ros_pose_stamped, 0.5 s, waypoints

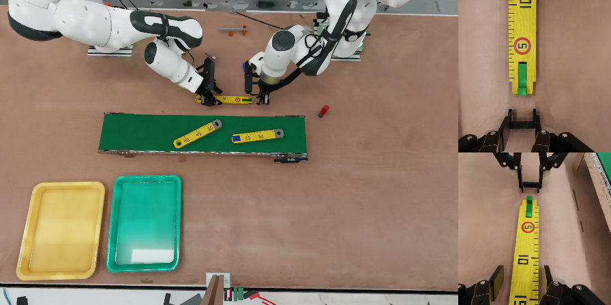R 284 -17 23, 1 63 -77, 100 -1 1, 53. L 289 158 21, 0 -8 -100, -100 1 0, 34. Camera 865 19 1036, -32 1 -95, -1 100 1
right_pose: {position: {x: 0.2841, y: -0.0172, z: 0.0228}, orientation: {x: -0.667, y: -0.665, z: -0.242, w: 0.234}}
right_gripper: {position: 0.0526}
left_pose: {position: {x: 0.2891, y: 0.1583, z: 0.0209}, orientation: {x: 0.704, y: -0.709, z: 0.028, w: 0.027}}
left_gripper: {position: 0.0339}

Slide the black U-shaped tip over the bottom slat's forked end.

right_pose: {position: {x: 0.2857, y: -0.0075, z: 0.0166}, orientation: {x: -0.668, y: -0.660, z: -0.245, w: 0.241}}
right_gripper: {position: 0.0527}
left_pose: {position: {x: 0.2887, y: 0.1581, z: 0.0210}, orientation: {x: 0.704, y: -0.709, z: 0.027, w: 0.027}}
left_gripper: {position: 0.0000}
